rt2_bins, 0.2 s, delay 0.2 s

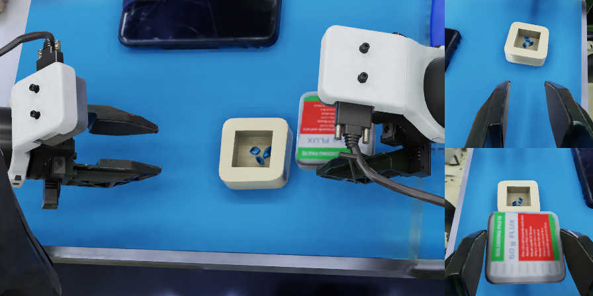R 260 -64 60, -3 82 -58, 100 3 0, 60. L 239 85 52, 18 -79 -59, -98 -22 0, 30. Camera 7 -202 708, 32 31 -90, 14 -95 -27

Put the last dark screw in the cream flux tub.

0 128 128 128 128 128 128 193 128 128 128 128 128 128 161
